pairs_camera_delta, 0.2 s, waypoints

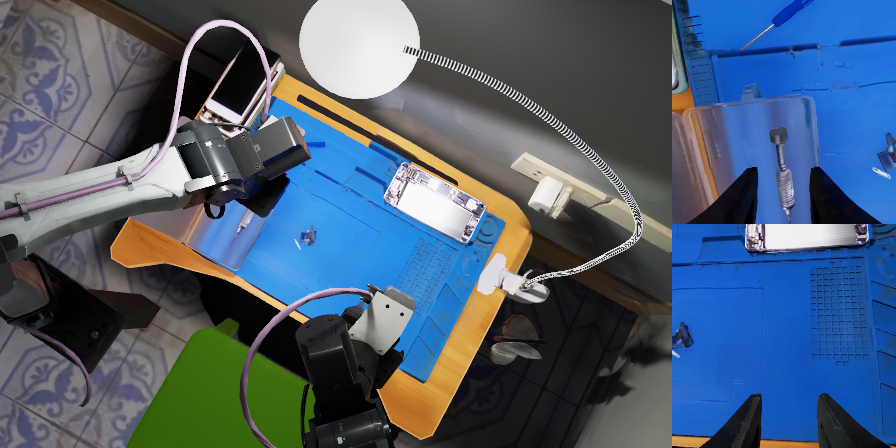R 46 126 839, 23 -44 87, 87 49 2, 28. L -112 -65 903, 10 -3 99, 82 57 -7, 26. Camera 975, 0 -15 -99

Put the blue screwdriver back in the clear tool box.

R: position x=+0 y=+0 z=+0 rotation rx=+0.0 ry=+0.0 rz=+0.1 grip=-1 | L: position x=+11 y=-22 z=-9 rotation rx=-0.7 ry=+2.4 rz=+14.2 grip=+1
